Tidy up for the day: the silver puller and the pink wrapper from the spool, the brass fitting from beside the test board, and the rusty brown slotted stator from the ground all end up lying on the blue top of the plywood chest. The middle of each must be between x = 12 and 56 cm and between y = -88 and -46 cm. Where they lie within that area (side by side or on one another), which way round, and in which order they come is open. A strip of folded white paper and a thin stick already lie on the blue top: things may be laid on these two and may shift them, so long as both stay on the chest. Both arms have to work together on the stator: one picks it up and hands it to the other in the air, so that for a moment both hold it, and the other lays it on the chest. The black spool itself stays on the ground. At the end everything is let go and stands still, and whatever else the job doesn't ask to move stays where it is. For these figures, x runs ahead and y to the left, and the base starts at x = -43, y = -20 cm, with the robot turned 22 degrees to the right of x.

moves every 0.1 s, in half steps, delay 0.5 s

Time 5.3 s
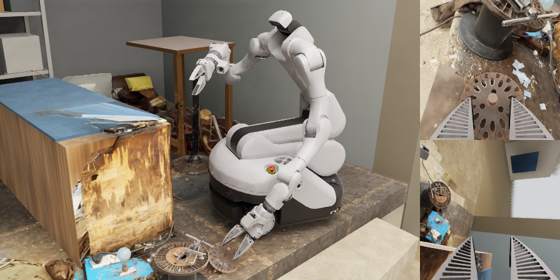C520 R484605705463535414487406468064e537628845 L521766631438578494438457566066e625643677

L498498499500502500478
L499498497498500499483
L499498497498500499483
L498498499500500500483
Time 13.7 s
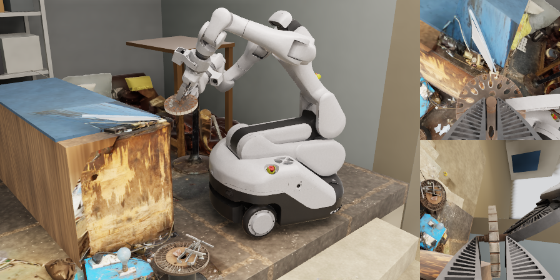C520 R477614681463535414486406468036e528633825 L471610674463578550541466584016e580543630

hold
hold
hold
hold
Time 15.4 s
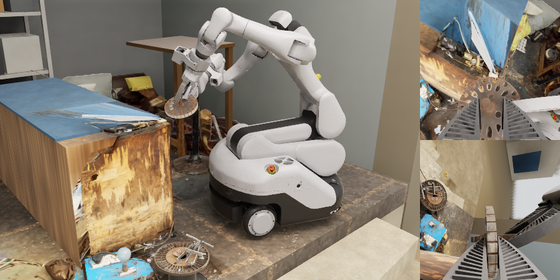C520 R477614681463536414486407467018e528633824 L472609674464578551542465584040e582541630

L504476489
L500490494
L499498496
L499500496
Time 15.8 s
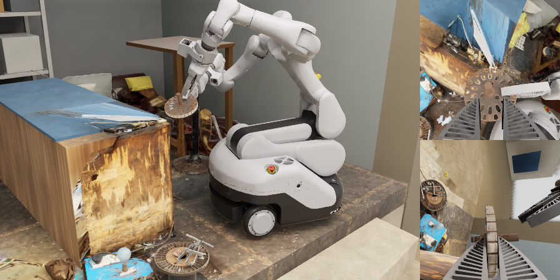C520 R477614681463536414486407467018e528633824 L479595665464578550541465584040e586533632

L499500496
L499500496
hold
hold
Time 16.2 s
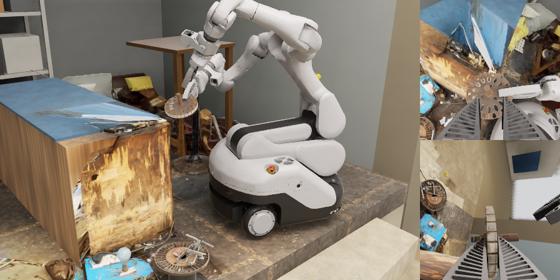C520 R477614681463536414486407467018e528633824 L479593664463578550541465584040e587531632

hold
B505500497
B510501495
B514501493
B518501492
B520501492
B521502492
B521502492
B522502492
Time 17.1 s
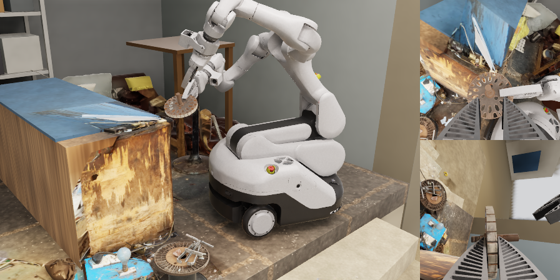C520 R476614681463536414486407467018e527633824 L478593664463579550541465584040e585531632

B522502492
B522502492
B522502492
B521502492
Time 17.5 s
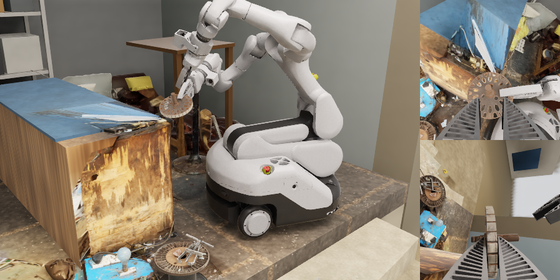C520 R470614682461536415486407467018e524633824 L472593664464579550542466584040e579531631

B521502492
B521502492
B521502492
B522502492
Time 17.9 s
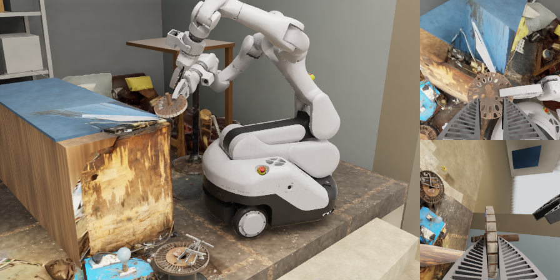C520 R465614682460536416485407468018e521633823 L467593664465579551544466583040e574531629

B522502492
B522502492
B522502492
B521502492
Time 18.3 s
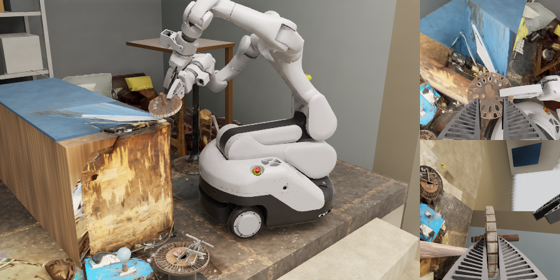C520 R459614682459536416485407468018e517633823 L460593665466579552545466582040e566531628

B521502492
B521502492
B521502492
B521502492
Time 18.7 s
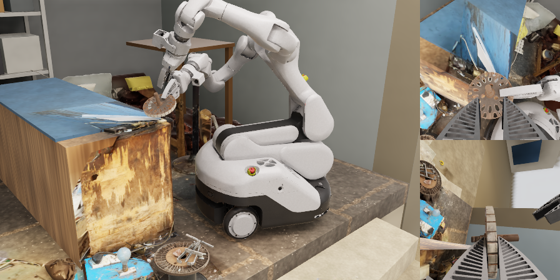C520 R453614683457536417484407468018e514633822 L454593665467579552546466582040e560531627

B522502493
B522502493
B522501492
B522501492
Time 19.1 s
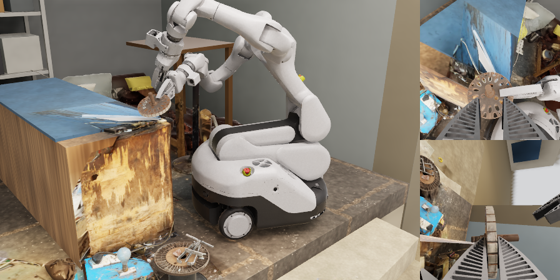C520 R448614683456536418484407468018e511633822 L449593665467579553548466581040e554531625

B521501492
B521501492
B521500492
B522500492
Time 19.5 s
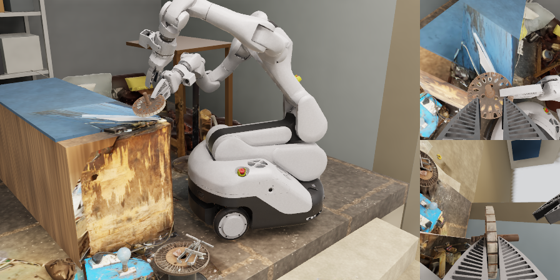C520 R442614683455536418483407469018e507633821 L443593666468579553549466580040e547531624

B522500492
B522500492
B522500492
B522500492
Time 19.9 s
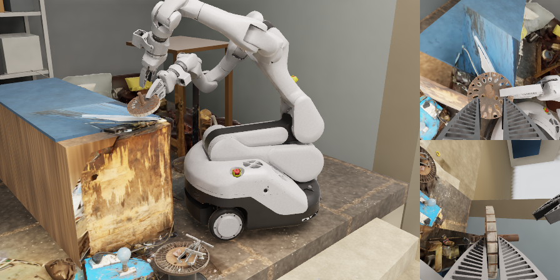C520 R437614684453536419483407469018e504633820 L438593666469579554550466579040e541531623

B522500492
B522500492
B521500492
B516500494
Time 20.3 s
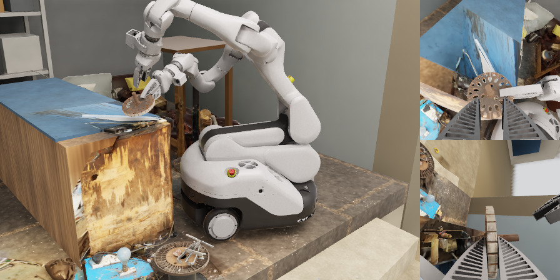C520 R431614685452536420482407469018e500633820 L431593667470579554551466579040e534531622

B511500497
B507499499
hold
hold
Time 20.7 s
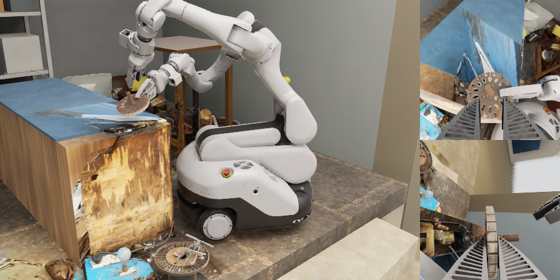C520 R426614685451536420482407470018e497633820 L426593668471579555553466578040e528531621

hold
hold
R487500518500504500490
R476500539500508500490
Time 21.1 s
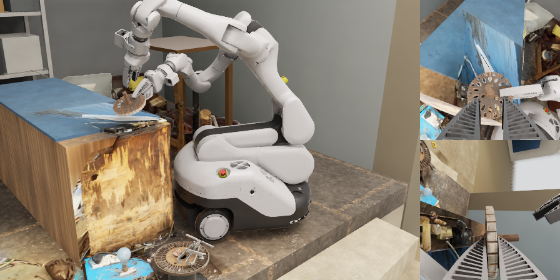C520 R423614686450536421481407470018e495633820 L422593668471579555553466577040e524531621

R469502554500510500490
R471508558500512498490
R468510560500512498490
R468510560500512498490
R468508560500512498490
R470510560500512498490
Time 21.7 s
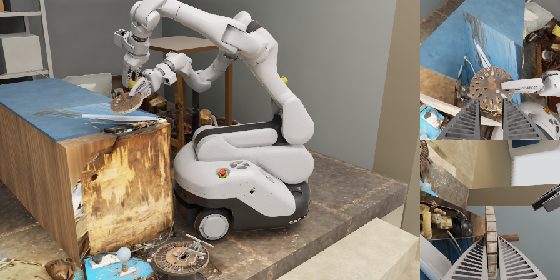C520 R418613691447535423481406471018e496632822 L422593668471579555553466577040e524531621

R468508560500512498490
R468510560500512498490
R466510562500512498490
R466512562500512498490
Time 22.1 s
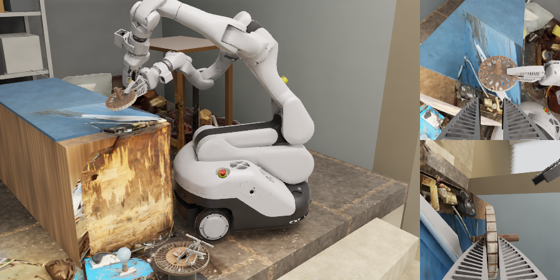C520 R411614704440535428478406473018e500631829 L422593668471579555553466577040e524531621

R464512561500512498490e522500516
R466512562500512498490e520500513
R468512560500512498490
R469512558500512498490
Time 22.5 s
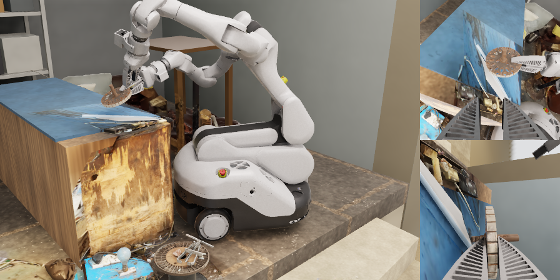C520 R403614716433535434476406475018e503629834 L422593668471579555553466577040e524531621

R464510561500512498490
R464510561500512498490
R464510561500512498490
R466510560500512498490
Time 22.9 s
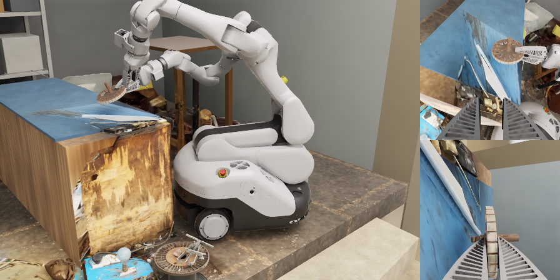C520 R394614731427534441474406478018e507628838 L422593668471579555553466577040e524531621

R464508563500512498490
R464508563498512498490
R462508563500514498490
R464510559500512498490
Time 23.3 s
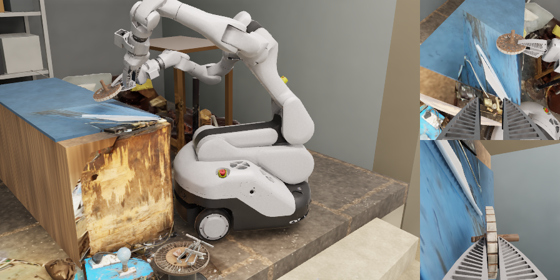C520 R387615744422535448472406480018e509627841 L422593668471579555553466577040e524531621

R464516559500512500490
R467520554500510500490
R483522534500506498490
R488522522
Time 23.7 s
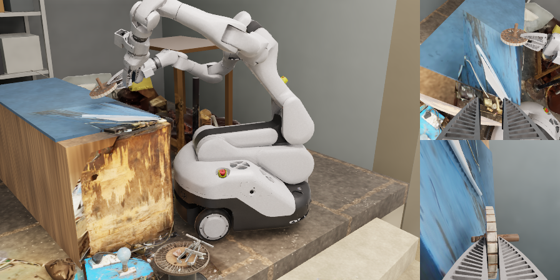C520 R380615755418535455470406483018e511626843 L422593668471579555553466577040e524531621

R492528513500502500490
R494532511
R495526505502502500490
R498526502
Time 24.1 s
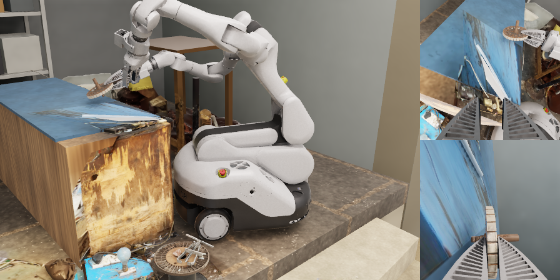C520 R373618766415535461468406486018e512626843 L422593668471579555553466577040e524531621

R500522502
R500518502
R501518496
R501516496
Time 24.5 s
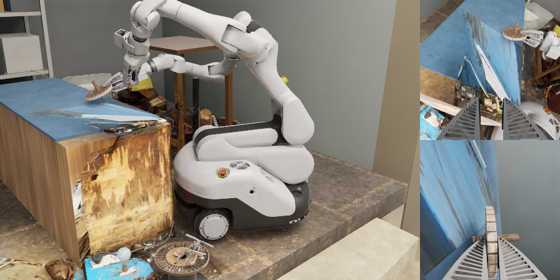C520 R371622770414535463468406486018e514627844 L422593668471579555553466577040e524531621

R503518496
R503516496
R503510494
R503506494
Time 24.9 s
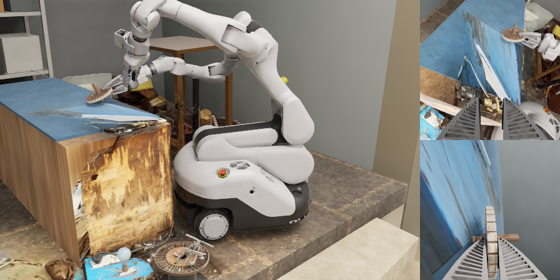C520 R370626771413535464468406486018e515627844 L422593668471579555553466577040e524531621

R503506494
R503504494
R503504494
R501504496
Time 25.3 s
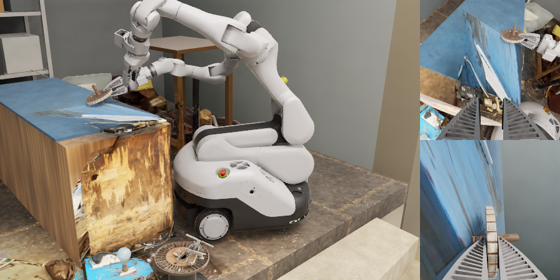C520 R370627771413535464468406486018e516628843 L422593668471579555553466577040e524531621

hold
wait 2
R500500500500502500525 L508516489494504499500
R500500500500502500525 L515534480486506498500
R500502500498500498522 L520548477482508497500
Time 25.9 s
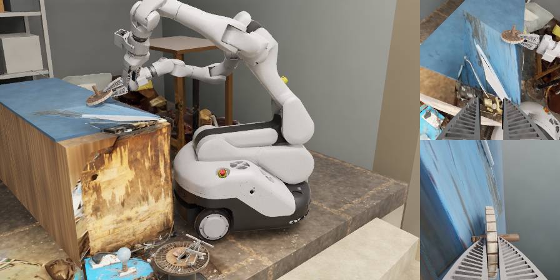C520 R371628770414535463468406486018e516628843 L422593668471579555553466577040e524531621

R504512501 L520558475480508497500
R513506506 L522562475480510497500e506488503
R523498510 L522562475479510495500e503484507
R538498514 L516544478480510499500
R548496518 L518556474478510497500
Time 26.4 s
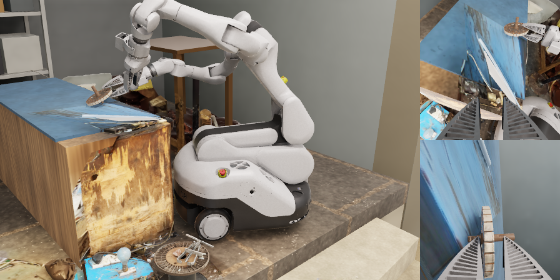C520 R370627770413534464469406486041e516628843 L425599664474583549555471578040e524531621

R559496521 L522564473479510495505
R567496523 L522562475481512493505
R572498521 L522564475481512493506e488486510
R574500520 L524564475481512493500e488486512
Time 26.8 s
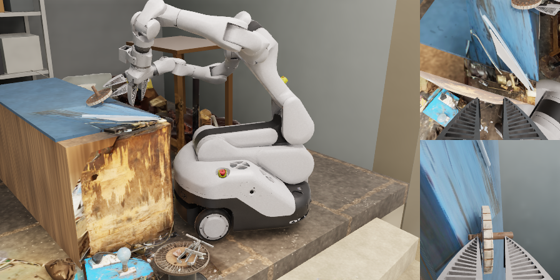C520 R374624772413533463469406487042e519627845 L430612659480591538559480579040e524530621

R574500520 L516548478483514495505
R572500519 L520554475483514493500
R572496521 L526562476485514492505
R572494521 L526564476485514492500
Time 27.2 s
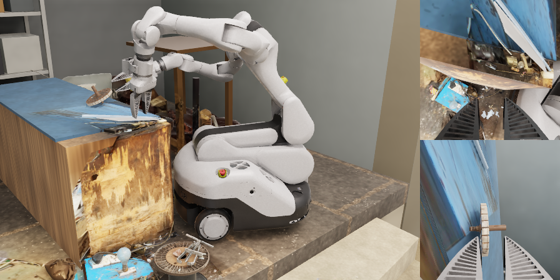C520 R385619778413533464470406487042e529626848 L435627652488596525563487577045e523530622

R560498517 L526564476485514492505
R550500514 L526564474485514492500
R529504507 L528564474487516492505e480502509
R512510500 L528564474489516490500e480502509
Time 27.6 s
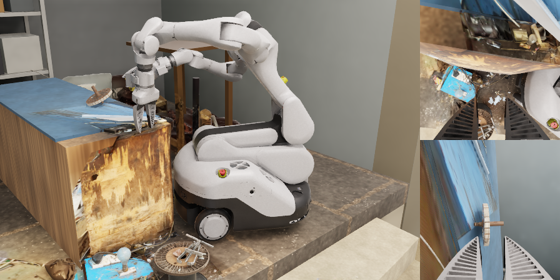C520 R398614783413533464470406486042e541626849 L439638646494599514569494572050e520529623

R505508497 L522556477491518493505
R505506497 L527560472491518493500
R504506499 L532562475493518491505
R504506499 L532562475493518491500
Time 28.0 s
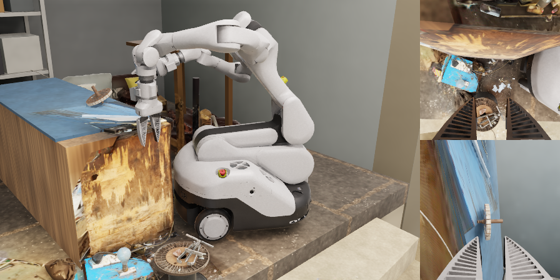C520 R407612787413534464469406486042e550626847 L446651640502600504575496566055e516531624

R502504498 L532562475495518491500
L532562475495520491500
L534562475497520491500
L535560473499520492500
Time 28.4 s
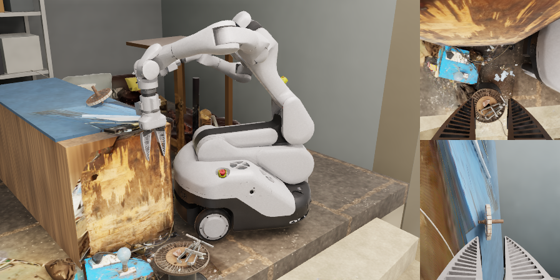C520 R407613787413534464468406486042e551626847 L450662633507600497582496557060e513534625

L535560473501522494500
L537558473503522494500
L537558473505524495500
L537558471505526497500
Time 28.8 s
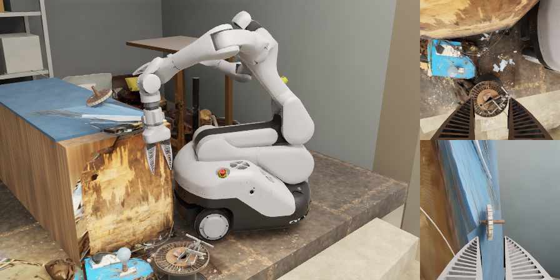C520 R407613786414535464468406486042e551626847 L457675627512599491589494546061e511538624

L539558474507526497500
L537556473508526499500
L537554471508528499500e537540473
L537554473510528502500e540542474
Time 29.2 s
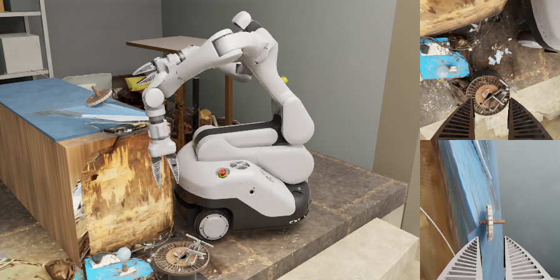C520 R407613786414535464468406486042e551626847 L463686621514599490595490531061e512542622

L548560475512528500500
L545556473514530502500
L541554472516532504500e541538482
L543554472515532506500e539540484
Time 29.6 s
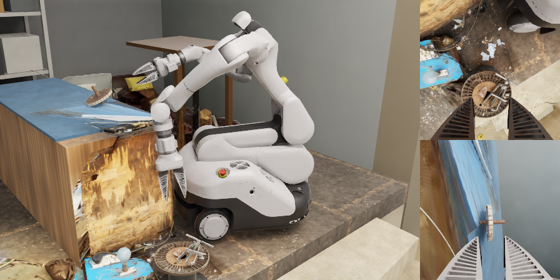C520 R407613786414535464468406486042e551626847 L469696615513599491598488513061e515547619

L548556479515530506500
L543550484513526506500
L532540487510520504500
L528534492506512501500
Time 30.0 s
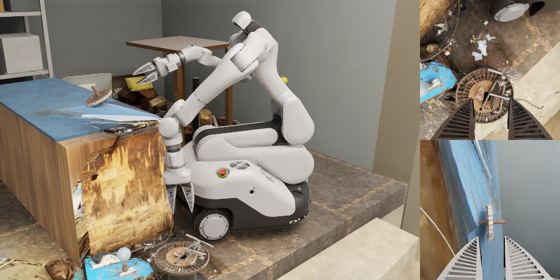C520 R407613786414535464468406486042e551626847 L477707608509600496599491487061e523555615

L519530497504508501500e494520501
L514526500504508501500
L520526501502506500500
L514520500
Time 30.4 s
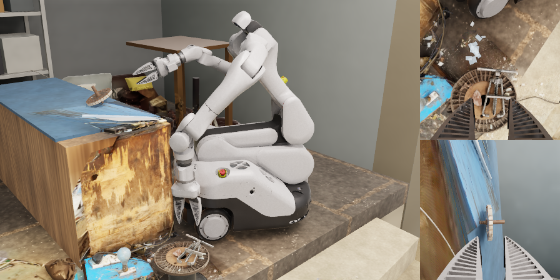C520 R407613786414535464468406486042e551626847 L483716604504600503595497470061e527560613

L508516501502502500500
L506514499502504500500
L508512501
L506508501
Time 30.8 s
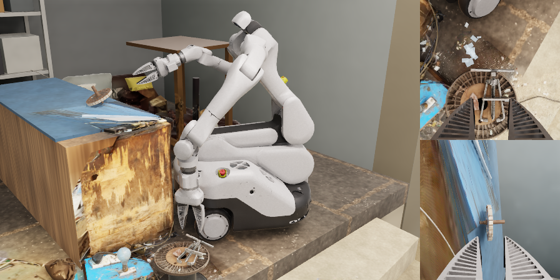C520 R407613786414535464468406486042e551626847 L486721602503600505593499465061e525563613

L504508503
L504510503
L504508503
L502504502
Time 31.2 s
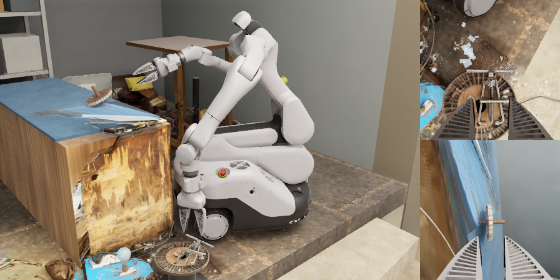C520 R407613786414535464468406486042e551626847 L487724602502600506593500463061e523565614

L499502504
L499502506
L499502506
L499500504
